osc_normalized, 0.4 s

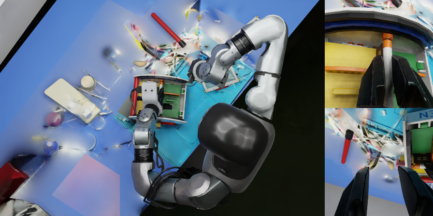R 225 -162 162, 40 -14 -91, -16 96 -22, 31. L 282 -67 81, 21 -78 -59, -86 -44 27, 10. Camera 130 154 1206, 10 -15 -98, -84 -55 0

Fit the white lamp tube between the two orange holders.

[0.000, 0.000, 0.000, 0.000, 0.000, 0.000, 0.23, -0.013, 0.031, -0.005, 0.001, 0.001, 0.000, 1.00]
